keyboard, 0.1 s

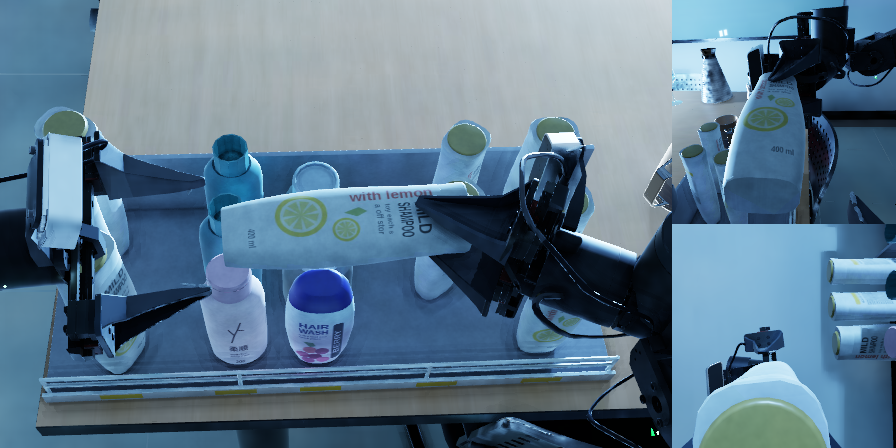R 93 541 332, -92 2 39, 1 100 -3, 38. L -86 531 313, 99 0 13, 13 11 -99, 84. Camera 872, 3 85 52, 100 -4 0

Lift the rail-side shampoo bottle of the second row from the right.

R> x38
